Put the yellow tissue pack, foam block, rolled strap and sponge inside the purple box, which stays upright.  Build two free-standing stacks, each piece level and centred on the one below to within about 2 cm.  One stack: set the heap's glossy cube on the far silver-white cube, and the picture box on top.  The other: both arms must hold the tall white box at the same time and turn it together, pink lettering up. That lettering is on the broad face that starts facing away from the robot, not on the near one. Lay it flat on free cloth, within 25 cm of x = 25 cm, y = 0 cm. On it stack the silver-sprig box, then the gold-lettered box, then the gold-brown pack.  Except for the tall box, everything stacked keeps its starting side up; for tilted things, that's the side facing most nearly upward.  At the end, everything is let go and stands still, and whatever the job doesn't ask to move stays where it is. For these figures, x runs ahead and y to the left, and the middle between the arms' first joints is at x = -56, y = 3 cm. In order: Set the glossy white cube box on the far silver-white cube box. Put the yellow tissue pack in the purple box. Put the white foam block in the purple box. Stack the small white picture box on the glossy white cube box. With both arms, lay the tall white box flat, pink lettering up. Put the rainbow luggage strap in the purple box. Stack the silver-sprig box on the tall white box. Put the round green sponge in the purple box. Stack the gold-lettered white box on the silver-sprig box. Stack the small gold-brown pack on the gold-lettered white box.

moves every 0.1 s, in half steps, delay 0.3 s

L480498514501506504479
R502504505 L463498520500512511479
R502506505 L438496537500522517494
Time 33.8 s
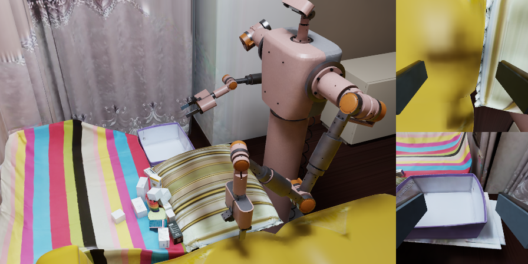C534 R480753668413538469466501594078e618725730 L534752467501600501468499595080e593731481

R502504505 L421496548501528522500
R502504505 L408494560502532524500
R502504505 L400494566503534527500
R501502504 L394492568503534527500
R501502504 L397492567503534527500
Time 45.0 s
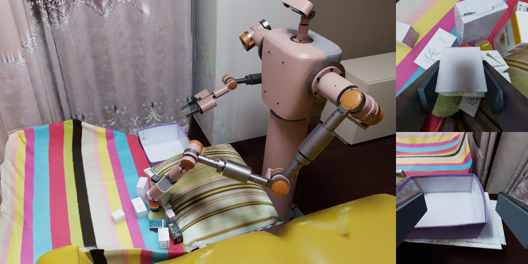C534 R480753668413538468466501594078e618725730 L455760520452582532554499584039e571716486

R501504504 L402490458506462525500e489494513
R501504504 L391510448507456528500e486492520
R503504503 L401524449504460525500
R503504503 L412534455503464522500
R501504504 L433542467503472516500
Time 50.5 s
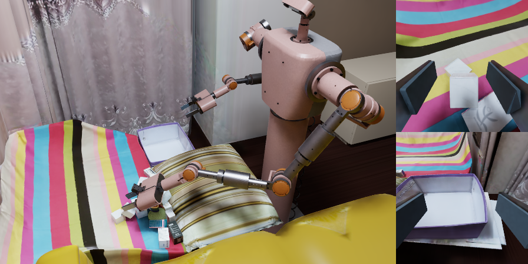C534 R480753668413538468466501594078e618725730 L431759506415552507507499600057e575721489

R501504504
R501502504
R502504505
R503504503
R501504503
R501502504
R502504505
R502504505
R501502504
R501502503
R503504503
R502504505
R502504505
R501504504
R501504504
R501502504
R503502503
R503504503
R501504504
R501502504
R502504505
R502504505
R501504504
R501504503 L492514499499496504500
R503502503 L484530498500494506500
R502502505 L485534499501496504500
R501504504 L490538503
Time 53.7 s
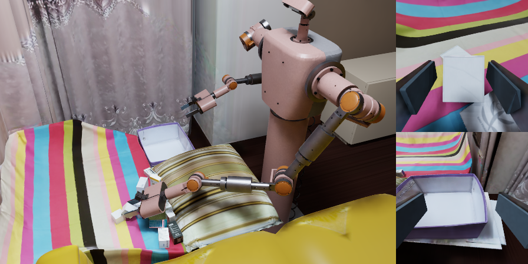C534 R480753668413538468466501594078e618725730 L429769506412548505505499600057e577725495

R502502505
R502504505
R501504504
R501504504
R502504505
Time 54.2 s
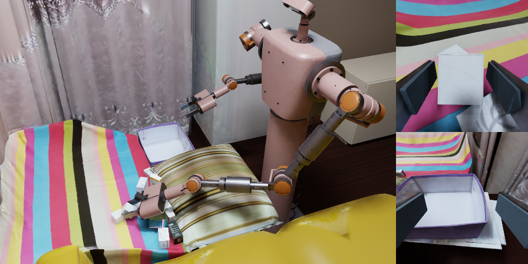C534 R480753668413538468466501594078e618725730 L429769506412548505505498600058e576725495

R502502505
R501502503
R501504503
R502504505
R502504505
R501502504
R501502504
R502504505
R502504505
R501504503
R501504503
R502504505
R502502505
R501502504
R501504504
R503504503
R503504503
R501504504 L500500500500498500495
R501502504 L500500500500498500495
R502502505 L502500501500500500492
R502504505 L500500500500500500492
R502504505 L500500500500500500492
R501504503 L500500500500500500492
R501504503 L500500500500500500492
R502502505 L500500500500500500492
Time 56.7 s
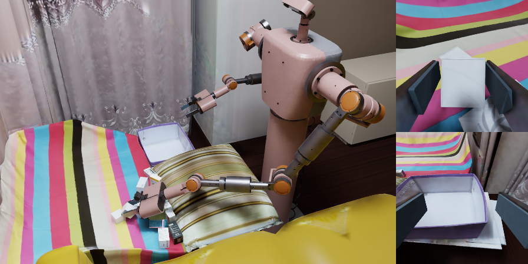C534 R480753668413538468466501594078e618725730 L428768506412548504504499600045e576725496

R502504505 L500500500500500500492
R501504504 L500500500500500500495
R501504503 L500500500500500500495
R503502503 L500500500500500500506
R502502505
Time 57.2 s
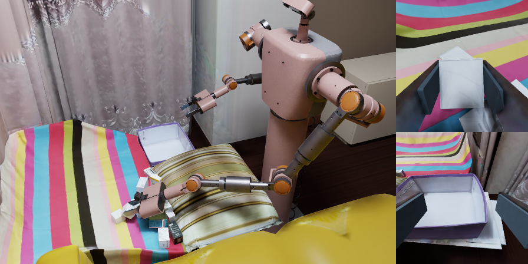C534 R480753668413538468466501594078e618725730 L428768506412548504504499600039e576725496

R501504504
R501504504
R502504505
R503504503
R502504505
R501502504
R501502504
R501504504
R503504503
R503504503
R501504504
R501504504
R502502505
R502504505
R503504503
R501502503
R501502504
R502504505
R502504505
R501504504
R501504503
R503504503
R502502505
R501502504 L502484501
R501504504 L504468499
R502504505 L510466502500498489500
R502504505 L515470505500496477500
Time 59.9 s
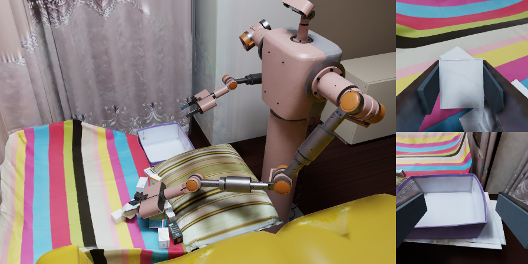C534 R480753668413538468466501594078e618725730 L429768506412548504504499600039e576724495

R501504503 L517482511500496464500e454446464
R501504503 L520492514499494455500e434426476
R502502505 L519496511498494452500
R502502505 L520502514499494451500
R501504504 L517500512499494455500
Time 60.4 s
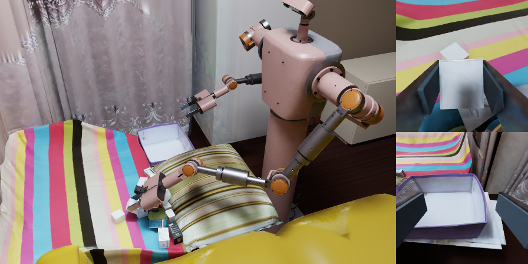C534 R480753668413538468466501594078e618725730 L433764507424566502500498600039e570717491

R501504504 L514500509499494461500
R503504503 L509506510501496475500e450418533
R503504503 L506510506501498481500e464430529
R502504505 L503514503500500489500
R501502504 L502516501
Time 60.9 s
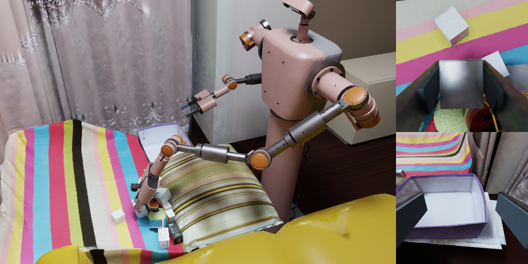C534 R480753668413538468466501594078e618725730 L438765511457590498495499600039e553695498

R501502504 L500510500
R501504504
R502504505
R503504503
R501504503
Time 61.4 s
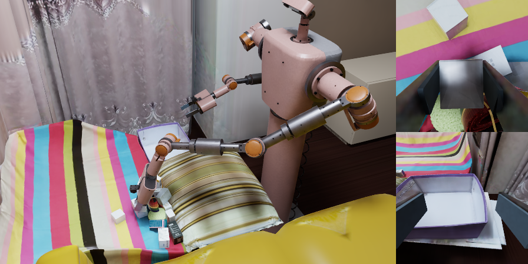C534 R480753668413538468466501594078e618725730 L439768510462592498495500600039e549688502

R501504504
R502502505
R502502505
R501504504
R501504503
R503504503
R502502505
R502502505
R501504504
R501504504
R502504505
R503504503
R501502503
R501502504
R502504505
R502504505
R501504503
R501504503
R502504505
R502502505
R502502505 L500500500500500500514
R501504504 L499500502500500500514
R501504503 L499500502499500502506
R503504503
R502504505
R501504504
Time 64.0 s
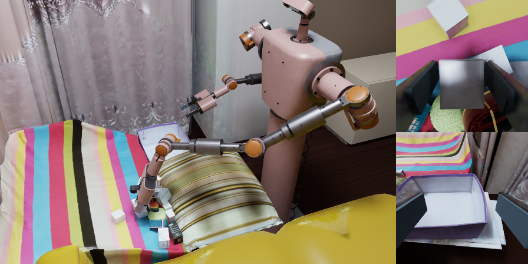C534 R480753668413538468466501594078e618725730 L439767511461592498494500600051e549689501

R501502504 L501500498499500508500
R502502505 L503500499498498516500
R502504505 L504500501498500529500
R501504503 L506502500497502537500
R501504503 L509504499496502539500e574584442
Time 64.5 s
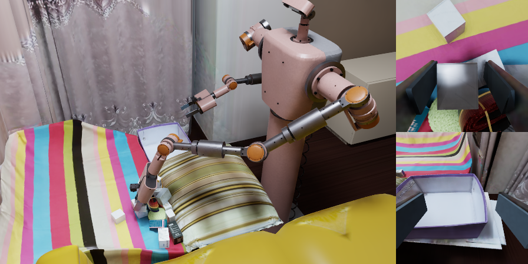C534 R480753668413538468466501594078e618725730 L438767511455589497493500600051e554695497

R502504505 L510508502497500537500e574576461
R502504505 L508504501496502535500
R503504503 L510506502498502529500
R501502503 L506504502499502521500
R501502504 L504504501498500512500
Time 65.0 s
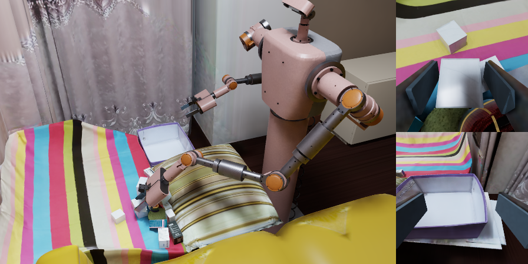C534 R480753668413538468466501594078e618725730 L439766511427568495493500600051e569715486

R501502504
R502504505
R502504505
R503504503
R501504503
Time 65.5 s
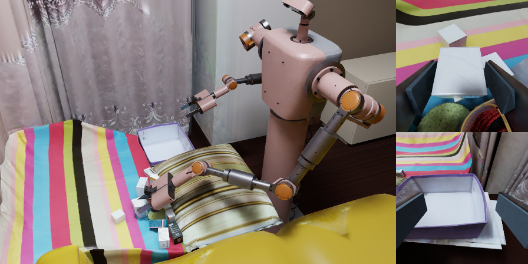C534 R480753668413538468466501594078e618725730 L440768511421561494493501600051e577722485

R501504504
R502504505
R502502505
R502504505
R501504504
R501502503
R503502503
R502504505
R501504504
R501504504
R502504505
R503504503
R501502503
R501502504
R502504505
R502504505
R501504504
R501502504
R502502505
R503504503
R501504503 L500500500500500500495
R501504504 L500498500500500500495
R502504505 L500500500500500500492
R502502505 L500500500500500500492
R501502504 L501500498500500500492
R501504503 L501500498500500500492
R503504503 L500500500500500500492
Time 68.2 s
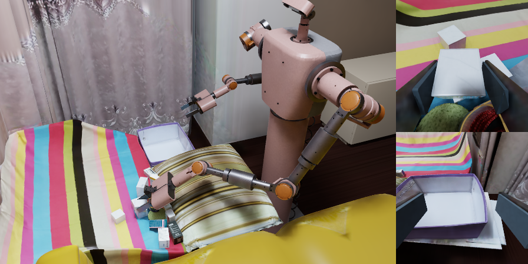C534 R480753668413538468466501594078e618725730 L440768511421561494493500600042e577722485

R502504505 L500500500500500500495
R501504504 L500500500500500500495
R501502504 L500502500500500500506
R502502505
R502504505
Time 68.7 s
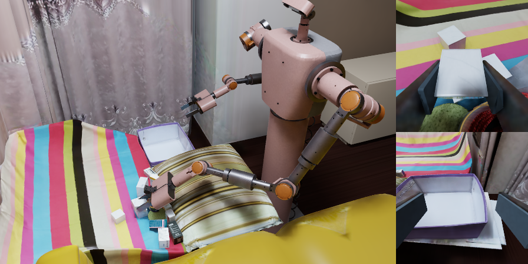C534 R480753668413538468466501594078e618725730 L440768511421561494493500600039e576722485

R502504505
R501504503
R501504503
R502504505
R502504505
R501502504
R501502504
R503504503
R503504503
R501504504
R501504504
R502502505
R502502505
R501504504
R501504503
R503504503
R502502505
R501504504
R501504504
R502502505
R503504503
R501504503
R501504504 L494478498
R502502505 L486458497
R502502505 L445468486500502500500
R501504504 L408488473500506500500
R501504504 L407500470
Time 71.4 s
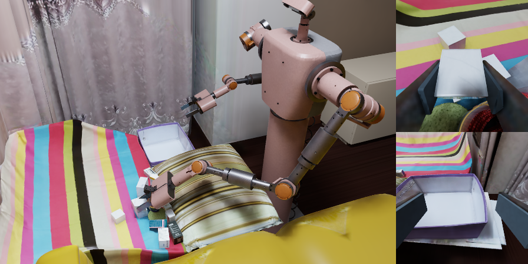C534 R480753668413538468466501594078e618725730 L440766511421561494493500600039e575720486

R503504503 L417504470501502498500
R503504503 L446510485
R502504505 L474526489
R501502504 L488522498
R501502504 L498522499
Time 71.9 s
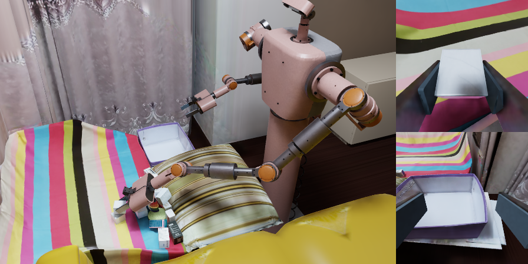C534 R480753668413538468466501594078e618725730 L418763504420561497497500600039e560705492

R502504505 L500512500
R503504503 L500504500
R501504503
R501504504
R502502505
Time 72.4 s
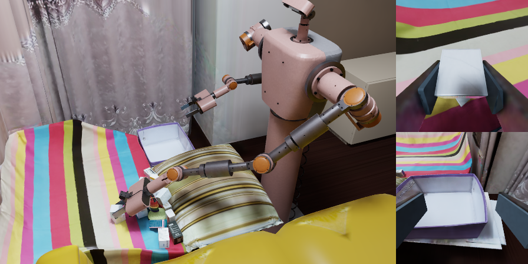C534 R480753668413538468466501594078e618726730 L417768504421561497497500600039e556702496

R502502505
R501504503
R501504503
R502502505
R502504505
R501504504
R501504504
R502502505
R503502503
R501504503
R501504504
R502504505
R502504505
R501502504
R501502504
R503504503
R503504503
R501504504
R501504504
R502502505
R497502478503496497493 L500500500500500500516
R492504452506492494493 L500500500500500500516
R486502427507488492500 L508478503500500500506
R483498411507484492500 L514454503
R480496393508482490500 L548436485
R475498380509480488500 L581428466
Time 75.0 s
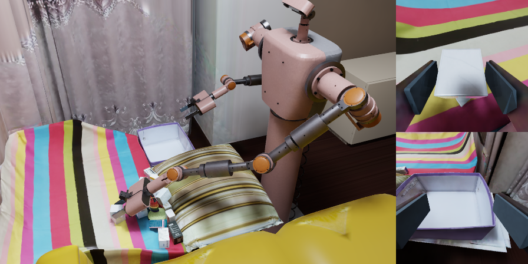C534 R478754659416542465461499592072e611731725 L418767505421561497496500600053e559703493

R474496373509480488500 L596436454
R474498373509480488500e403544399 L599446449
R474496371508478490500 L583452458
R476496374509478488500 L565462466
R474498373510478489500 L545476476e536512471
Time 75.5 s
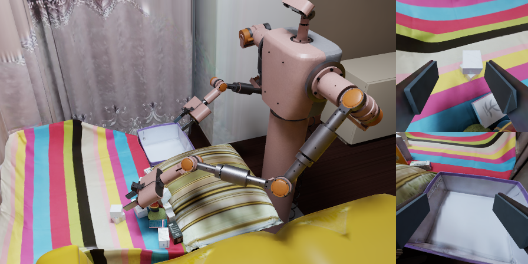C534 R472754629428553455445496583072e588744707 L436749496421561497497500600053e572711474

R476496374510480489500 L528482487e524512487
R476498372509480488500 L515492493
R476496372509478488500e386478420 L505498498
R475496376510478489500e383468430
R475498376510478489500
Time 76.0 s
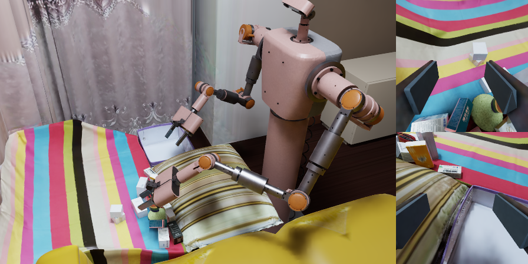C534 R466753595444564448429496571072e562746682 L447743491421561497497500600053e582714464

R479500388509482488500
R483498400508484490500e412450443
R486504416507486492500e420452462
R484508432506488494500
R488514457503494497500
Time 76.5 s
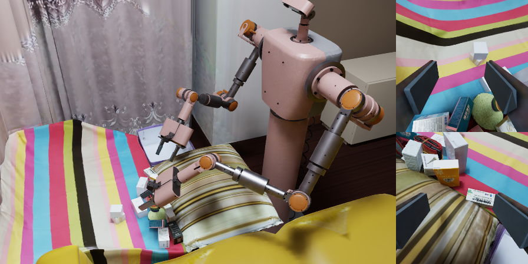C534 R461753564461573444418499557072e539737664 L447743491421561497497500600053e582714463

R490520479
R498514493e481494510
R502508501e483496513
R504504501
R501504503
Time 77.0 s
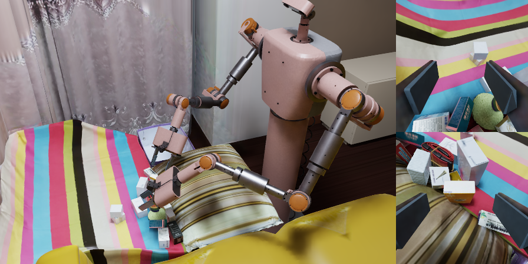C534 R459756554466576445415501553072e528730658 L447743491421561497497500600053e582714463

R503502503
R503504503
R501504503
R502504501
R504504501
R503504503
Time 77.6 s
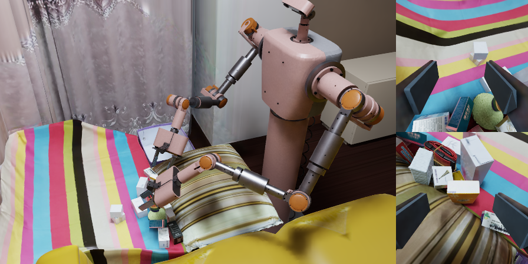C534 R458756554466576444415500552072e526730658 L447743491421561497497500600053e582714463

R501502503
hold
R501504503
R503504503
R504504501
hold
R496514494
R490528488
R487536484
R485538482503502499500e477486500
R487538478e473484499
R484538479
R489532483
R494524487
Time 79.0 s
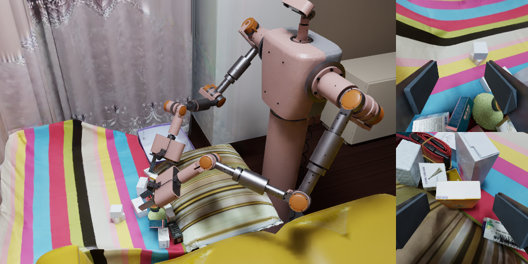C534 R455764549466576445415500553072e524728658 L447743491421561497497500600053e582714463

R498514493e489494502
R503504499e489496507
hold
hold
hold
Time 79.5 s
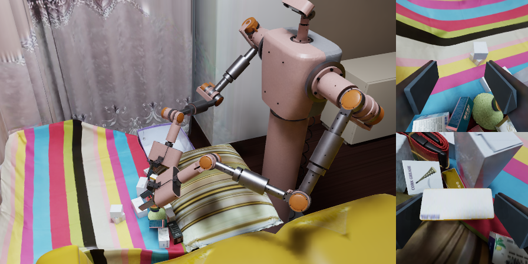C534 R453769546466576445415500553072e522726656 L447743491421561497497500600053e582714463

hold
R500500500500500500495
R500500500500500500495
R500500500500500500492
R500500500500500500492
R500502500500500500492
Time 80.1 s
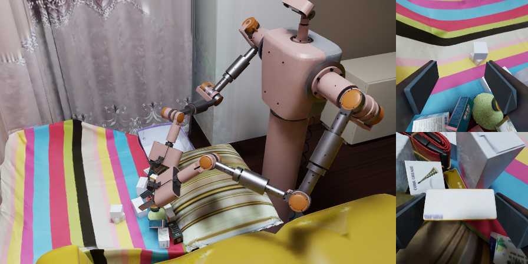C534 R453769546466576445415500553068e521725656 L447743491421561497497500600053e582714463

R500500500500500500492
R500500500501500498492
R500500500500500500492
R500500500500500500492
R503500499500500500492
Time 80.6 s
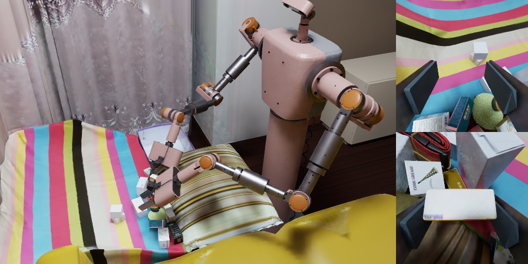C534 R453769546466576445415500553050e521725656 L447743491421561497497500600053e582714463

R501500498500500500492
R500500500500500500495
R500500500500500500495
R500500500500500500506
hold
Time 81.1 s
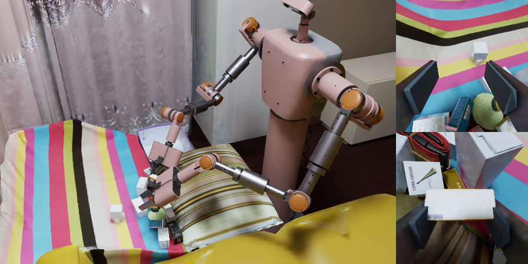C534 R452769546466576446415500553044e521725656 L447743491421561497497500600053e582714463

hold
hold
R498480506
R496458511
R491434542500506500500
R487420570500512500500
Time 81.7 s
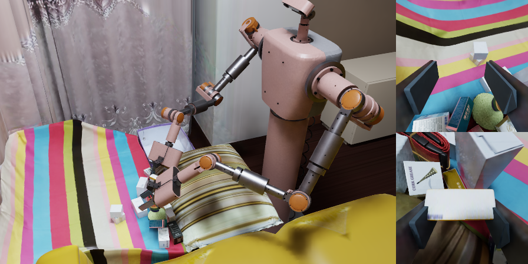C534 R453768547466577446415499553044e520725658 L447743491421561497497500600053e582714463

R486428597500518500500e479512565
R484436613500524500500e482514572
R481476627502524501500
R484508632502526501500
R484532632503528499500
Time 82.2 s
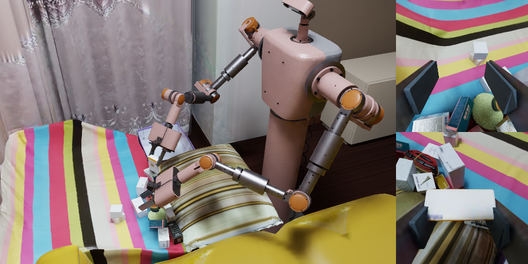C534 R449750566460577451423500564044e518728668 L447743491421561497497500600053e582714463

R484548632503526499500
R484548631503526499500
R486550633503526499500
R487552629503526499500
R486558627503526499500e557522565
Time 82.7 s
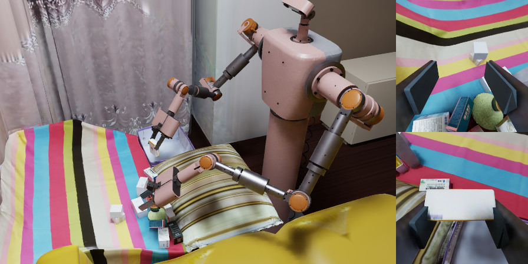C534 R445757600450578463441500581044e524735688 L447743491421561497497500600053e582714463

R488568621503524499500e561520561
R491578614501524498500
R492582593501518498500
R492580574502514501500
R498576542502508501500
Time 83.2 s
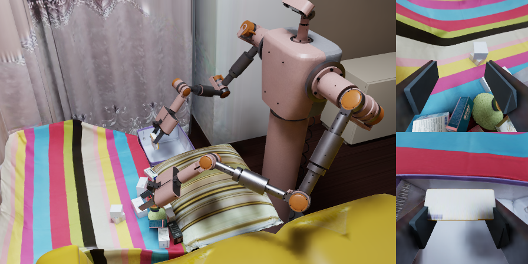C534 R442773631443579476461500592044e536740704 L447743491421561497497500600053e582714463

R501570515
R502550505
R504536501
R502518501
hold
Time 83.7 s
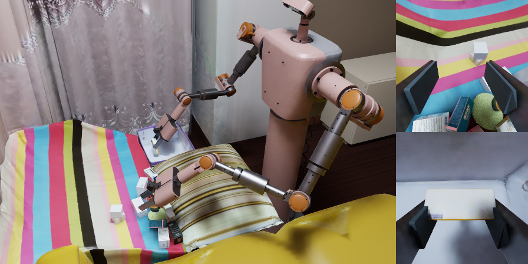C534 R440791642442579481467499594044e544742711 L447743491421561497497500600053e582714463

hold
hold
R499500497500500500519
R500500500501500498519
R500500500500500500506
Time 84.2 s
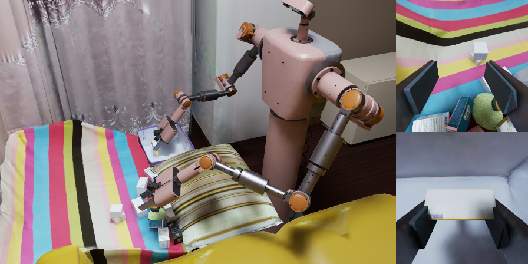C534 R440792642441579481467499594044e544742712 L447743491421561497497500600053e582714463

hold
hold
hold
R506480502
R509460503
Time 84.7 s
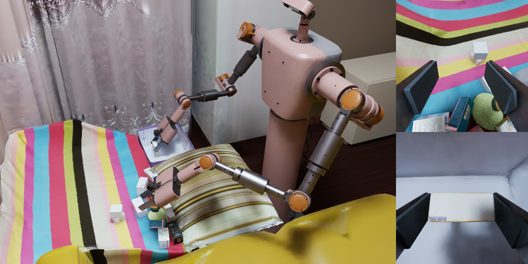C534 R440793642442579481467499594063e544742711 L447743491421561497497500600053e582714463

R518432492498498499500
R524410481
R523418438494492500500
R521436397489486500500
R521450378489484500500
R522456374490484498500
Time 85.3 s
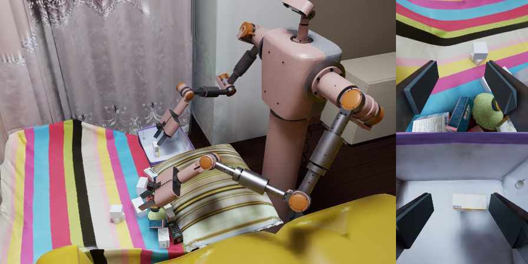C534 R445777637443579478465500594063e542742709 L447743491421561497497500600053e582714463

R521462373490482498500
R521468372490482498500
R523472372488484498500e491496418
R524470368487484500500e497492416
R524472370488484498500
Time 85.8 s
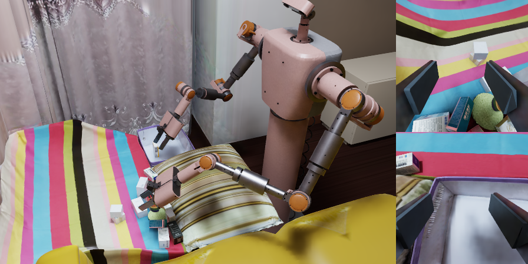C534 R451766605448577462451509587063e536741692 L447743491421561497497500600053e582714463

R523472372490482498500
R523472372490482498500
R523472372489484500500
R524478370489484500500
R526484369490482498500
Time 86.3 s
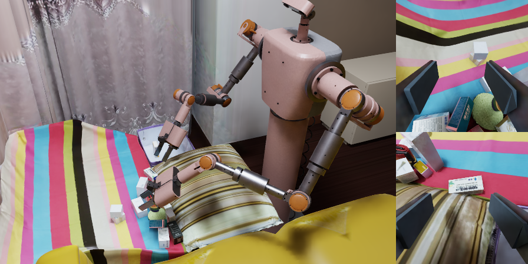C534 R456759572456573448439518577063e533737673 L447743491421561497497500600053e582714463

R523492379490484498500e468464448
R521496389490486498500e465462455
R514502414494488500500
R509504429496492499500
R501510456
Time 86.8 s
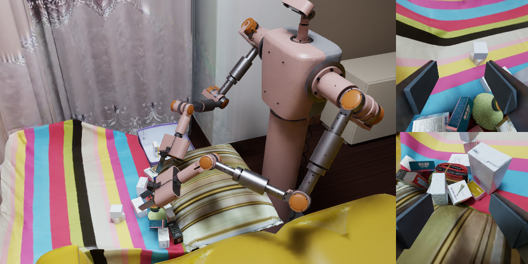C534 R463756539465567435429526565063e528730657 L447743491421561497497500600053e582714463

R496514475e476482496
R496510488e477490504
R496504499
hold
hold
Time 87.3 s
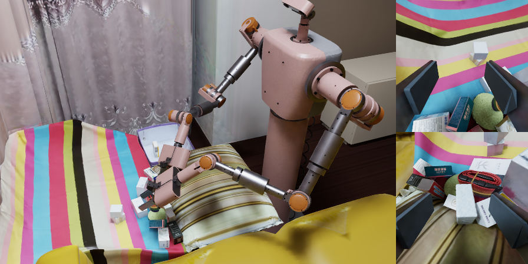C534 R464758528468566432426528562063e524725651 L447743491421561497497500600053e582714463

hold
R493512489496498499477
R487524478495496496477
R486530474497498497494
R486528469
R492522476e483476483
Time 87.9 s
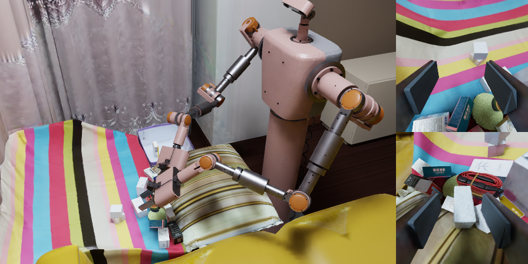C534 R462760527469565431426529560043e523723651 L447743491421561497497500600053e582714463

R495514483e482480491
R496510494
R501504498
R502504501
R501504503
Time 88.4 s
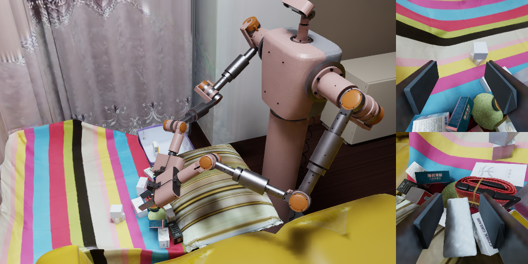C534 R458763521469564429425530559040e520719647 L447743491421561497497500600053e582714463

R501504503
R502504501
hold
R502504501
R501504503
R501504503
R501504503
R502504501
R502504501
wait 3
R505492510
R508482518
R511478517
R505478517
R501486509e488500515
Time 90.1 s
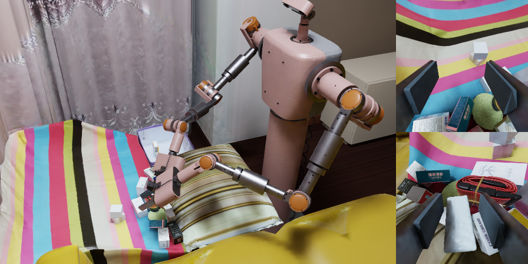C534 R460762522470564430426530560040e520719648 L447743491421561497497500600053e582714463

R499494502e488496509
R499496497
R499496497
R498496499
R498496499
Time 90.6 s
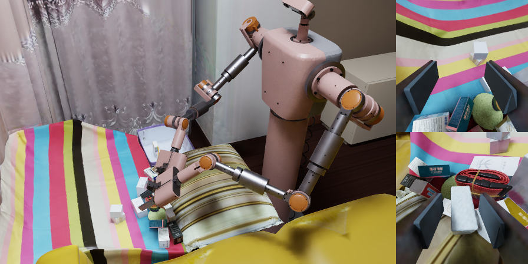C534 R461762525470565430426530560040e518720651 L447743491421561497497500600053e582714463

R499496497
R499496497
R501496498
R499496497
R499496497
hold
hold
R498496499
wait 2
R498498495503496497500
R495496492506492494500
R491494488508490495500
R491496488508490495500
R491496488507490492500
R491496490507490492500
R497506490506494496500
